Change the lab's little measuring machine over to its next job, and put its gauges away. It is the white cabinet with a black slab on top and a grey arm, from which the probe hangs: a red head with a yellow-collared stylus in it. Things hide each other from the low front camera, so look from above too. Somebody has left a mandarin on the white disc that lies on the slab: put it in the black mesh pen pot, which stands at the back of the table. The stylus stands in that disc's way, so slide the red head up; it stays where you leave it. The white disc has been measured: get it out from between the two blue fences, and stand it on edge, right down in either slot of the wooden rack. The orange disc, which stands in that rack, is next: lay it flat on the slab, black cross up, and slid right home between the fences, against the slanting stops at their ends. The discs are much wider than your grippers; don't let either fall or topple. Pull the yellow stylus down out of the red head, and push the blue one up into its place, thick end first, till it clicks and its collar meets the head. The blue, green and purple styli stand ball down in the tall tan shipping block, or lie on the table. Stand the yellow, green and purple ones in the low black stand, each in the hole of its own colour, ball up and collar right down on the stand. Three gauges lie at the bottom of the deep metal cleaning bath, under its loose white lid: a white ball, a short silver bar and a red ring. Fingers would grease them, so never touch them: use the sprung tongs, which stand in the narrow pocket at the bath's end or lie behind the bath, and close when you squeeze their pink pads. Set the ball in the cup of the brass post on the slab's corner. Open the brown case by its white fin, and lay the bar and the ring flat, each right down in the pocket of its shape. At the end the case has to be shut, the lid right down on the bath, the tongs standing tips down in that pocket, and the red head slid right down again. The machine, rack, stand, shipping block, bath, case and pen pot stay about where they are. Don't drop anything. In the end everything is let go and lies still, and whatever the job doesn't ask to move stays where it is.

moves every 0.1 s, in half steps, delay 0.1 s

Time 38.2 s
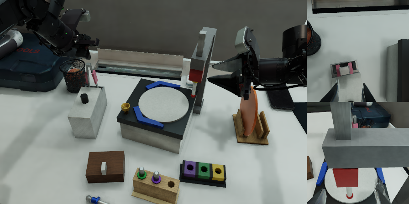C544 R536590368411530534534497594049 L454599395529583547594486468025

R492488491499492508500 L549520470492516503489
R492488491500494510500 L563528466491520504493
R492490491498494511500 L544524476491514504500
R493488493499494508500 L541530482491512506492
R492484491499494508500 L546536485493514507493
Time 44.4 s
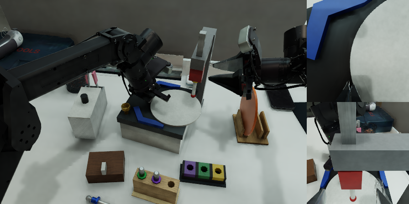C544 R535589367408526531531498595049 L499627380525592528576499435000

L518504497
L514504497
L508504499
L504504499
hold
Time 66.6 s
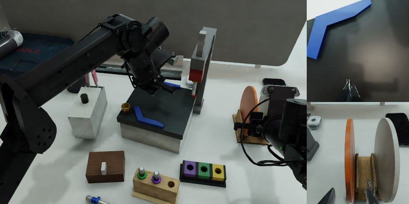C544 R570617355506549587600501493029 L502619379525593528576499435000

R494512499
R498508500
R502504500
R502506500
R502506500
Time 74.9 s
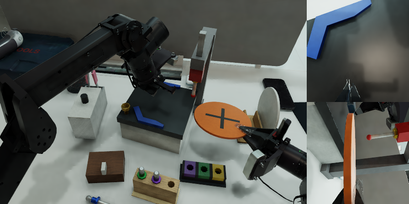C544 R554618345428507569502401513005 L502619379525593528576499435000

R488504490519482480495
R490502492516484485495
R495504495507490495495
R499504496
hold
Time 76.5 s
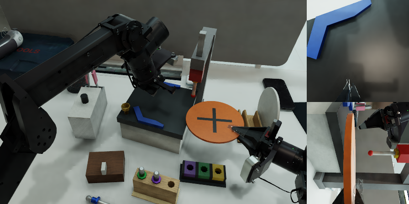C544 R548618347422507562493400503005 L502619379525593528576499435000

R465498533
R465498531
R467500531
R467500532
R467500532
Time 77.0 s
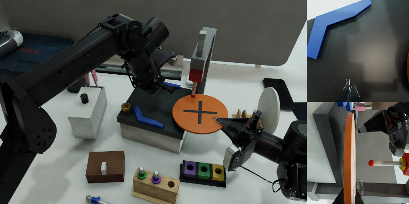C544 R539618354422507562493400503005 L502619379525593528576499435000

R465500533
R465500533
R465500531
R479500520
R483504517
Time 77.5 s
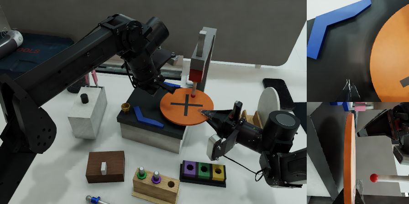C544 R531618360422508562493400503005 L502619379525593528576499435000

R483506519
R479506520
R486502513
R494506509
R495510507
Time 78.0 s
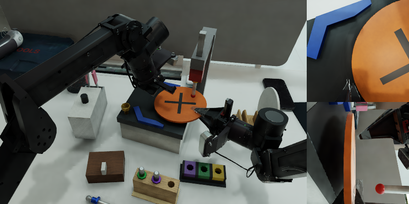C544 R528620363422508563493400504005 L502619379525593528576499435000

R493512507
R495504505
R497502505
R501506504
R501508504
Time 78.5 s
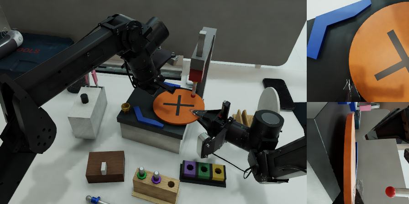C544 R528623364422509563493400505005 L502619379525593528576499435000

hold
hold
hold
hold
R500500502500502502525
R498500500500502502525
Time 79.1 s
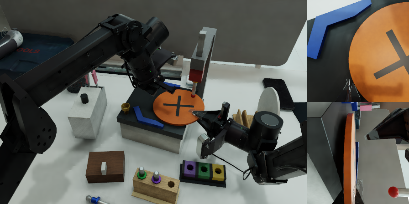C544 R528623364422508563493400504011 L502619379525593528576499435000

R498500500500500500519
hold
hold
R500504498
R500504498
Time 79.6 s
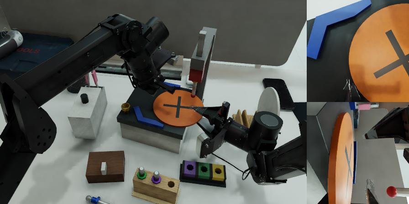C544 R527623365423507563493400503029 L502619379525593528576499435000

R509504492
R516502487
R519502482
R519498482
R525498479502498498500
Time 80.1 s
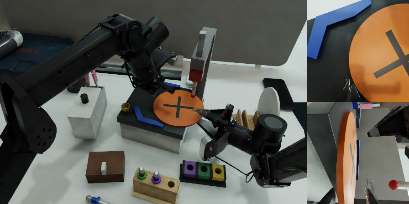C544 R530624363423508563493400505029 L502619379525593528576499435000

R529498478499498494500
R519500484
R514506501492496489500
R510512510487492484500
R511510514485492483500
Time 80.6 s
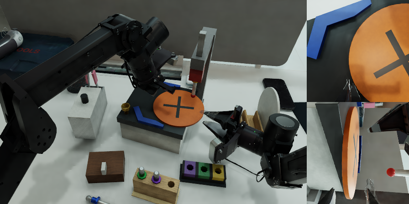C544 R535623362422515561487401507029 L502619379525593528576499435000

R507512503490494490500
R504512501490496492500
R503506504492494489500
R507504507490494488500
R509506504490496488500
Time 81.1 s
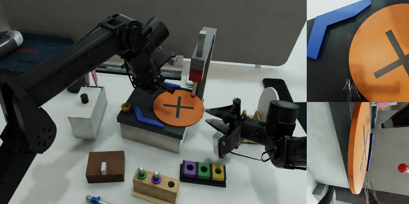C544 R537625365423526558478404514029 L502619379525593528576499435000

R507508505490496490500
R504506501495498493470
R502504498497498496470
R501506496498498498484
R501504496
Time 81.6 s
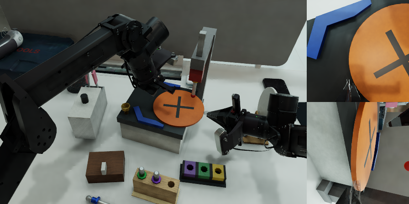C544 R538626366423532555472405516000 L502619379525593528576499435000

R501502496
R499502496
R499502496
R499502496
R499502496
hold
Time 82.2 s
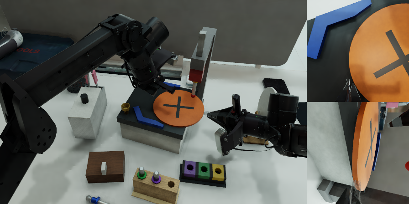C544 R538626366423532555472405517000 L502619379525593528576499435000

hold
hold
hold
R488500502
R479500506
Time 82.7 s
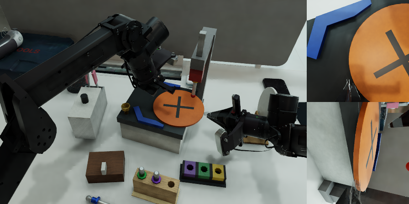C544 R538626365423532555472405517000 L502619379525593528576499435000

R472498511
R474500513
R476502515
R474502515
R472502515
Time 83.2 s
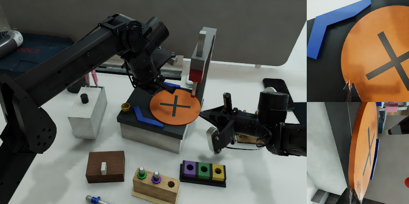C544 R532626367422532554472405517000 L502619379525593528576499435000

R474500515
R481498508
R488496500
R494492487
R498488476
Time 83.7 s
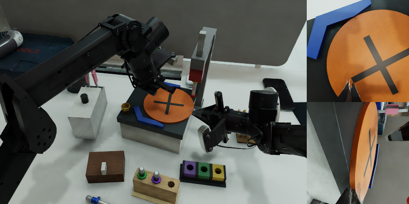C544 R528626367422533554472406517000 L502619379525593528576499435000

R495484472500502502500
R493488475
R490490477
R494492487
R494494491
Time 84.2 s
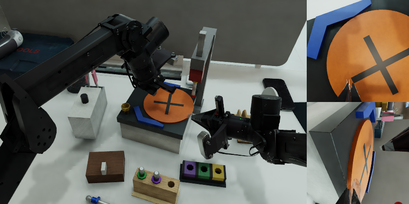C544 R526623361422532553473405517000 L502619379525593528576499435000

R496496491
R494494489
R496492491
R496492491
R496494491
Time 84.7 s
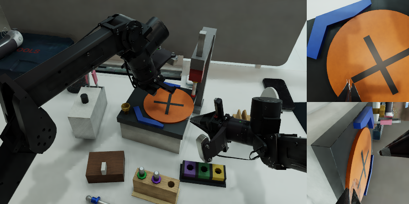C544 R525622357422532554473405517000 L502619379525593528576499435000

R497496496
hold
hold
hold
R495500505
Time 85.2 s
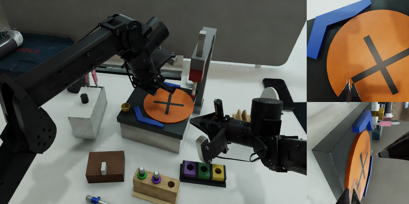C544 R525622357422532554473405517000 L502619379525593528576499435000

R489500504
R485502505
R491504506
R493510505
R493514505
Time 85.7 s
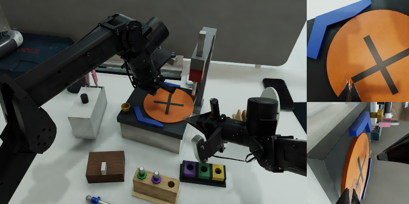C544 R522622357422532554473405517000 L502619379525593528576499435000

R493512505
R497514505
R498518502
R498522502
R498516502
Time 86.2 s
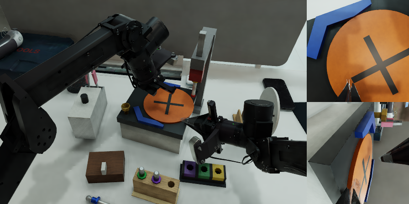C544 R521625358422532554473405517000 L502619379525593528576499435000

R494508503
R489504506
R489506506
R489504506
R487504506
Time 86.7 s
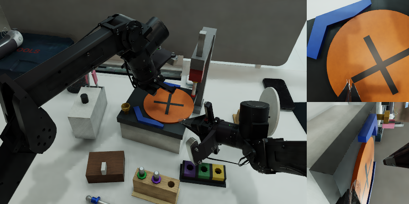C544 R519626358422532554473405516000 L502619379525593528576499435000

R487504506
R490504510
R490504512
R492504512
R490504512
